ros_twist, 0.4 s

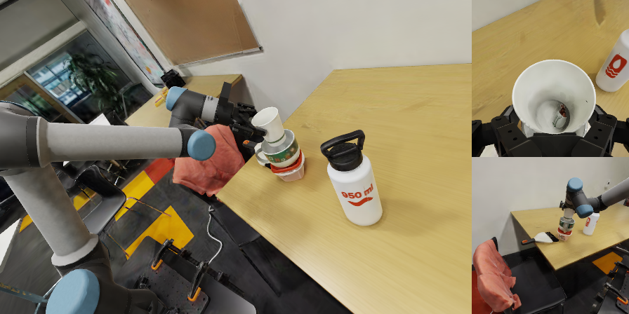R 635 -194 247, 32 -63 -71, -89 -46 0, 80. Camera 184 -628 628, 46 69 -56, 48 -73 -50

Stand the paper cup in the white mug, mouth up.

twist: {linear: {x: 0.000, y: -0.001, z: -0.110}, angular: {x: 0.00, y: 0.00, z: 0.00}}
gripper: {position: 0.080}
